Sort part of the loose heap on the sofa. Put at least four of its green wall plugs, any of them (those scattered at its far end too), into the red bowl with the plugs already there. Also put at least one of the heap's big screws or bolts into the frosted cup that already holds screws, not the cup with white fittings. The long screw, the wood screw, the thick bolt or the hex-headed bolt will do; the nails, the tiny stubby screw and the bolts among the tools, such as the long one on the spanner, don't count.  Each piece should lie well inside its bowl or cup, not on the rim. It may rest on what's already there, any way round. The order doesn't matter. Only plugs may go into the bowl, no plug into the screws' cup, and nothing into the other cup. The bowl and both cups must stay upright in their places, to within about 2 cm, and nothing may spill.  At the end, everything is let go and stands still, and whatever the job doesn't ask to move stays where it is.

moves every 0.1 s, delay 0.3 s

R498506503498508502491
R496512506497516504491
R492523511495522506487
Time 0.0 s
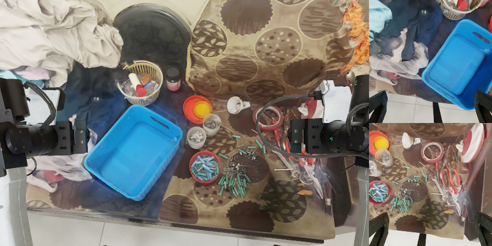C563 R566639304501587550600498501098 L432641304500589545600497505098

R490531516495526507492
R491535519495529507487
R492535521496531507491
R492534521497533507487
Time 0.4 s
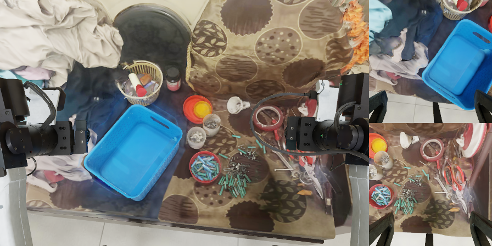C563 R563645306504589545599502487082 L432641304500589545600497505098

R492533521497533506491
R491534521497533506487
R492534521497532506491
R491535520497532506487
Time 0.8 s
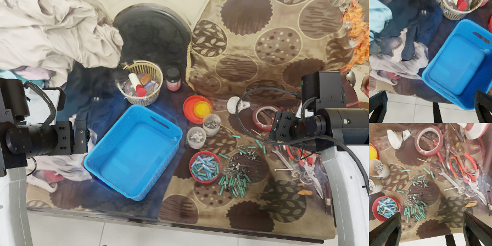C563 R557657311509592537592507461066 L432641304500589545600497505098

R491535519497532506491
R490535519497531506487
R490536518496531506491
R490536517495531505487
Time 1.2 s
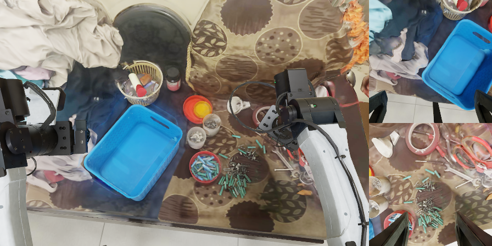C563 R553668318512595529577509437049 L432641304500589545600497505098

R489536516495531505492
R488535517495531505492
R488532518496530505500
R487530520497530506500
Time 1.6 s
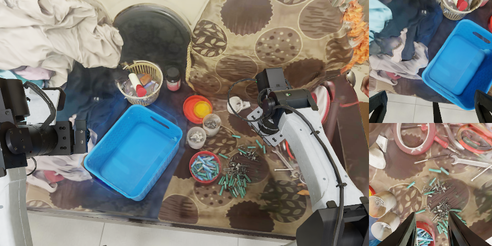C563 R548680324513597519556508417033 L432641304500589545600497505098

R486529520497530506500
R485528517497528506500
R485525515497525506500
R487521511497522506500
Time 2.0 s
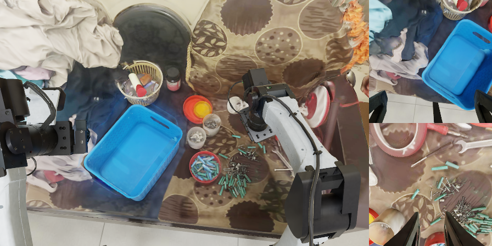C563 R545692331513599511530506405030 L432641304500589545600497505098

R491511507497515504500
R492509505497514504500
R493508504497513503500
R493510502496513503500
